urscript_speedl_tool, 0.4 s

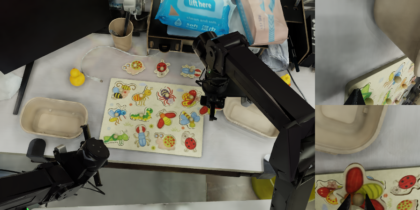R 159 763 340, 5 100 -7, -15 -6 -99, 11. L -143 831 242, 16 76 63, -15 -61 78, 0. Camera 850, 2 91 40, 100 -2 0

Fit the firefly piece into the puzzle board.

speedl(in_tool([-0.132, 0.025, 0.006, -0.04, -0.01, -0.41]), a=5) # right
rq_move(255) # right
speedl(in_tool([0.000, 0.000, 0.000, 0.00, 0.00, 0.00]), a=5) # left
rq_move(255) # left
